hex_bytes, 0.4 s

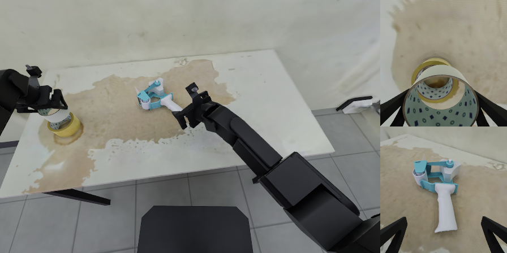R -21 499 371, -62 47 63, 71 0 70, 98. L -488 489 355, -2 98 21, 99 -1 16, 80. Base. Camera 604, 0 87 50, 100 0 0

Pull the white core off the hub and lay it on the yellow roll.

7C981F7C97ED7EF80200076B77992F7D87DF7CA9AF800800800
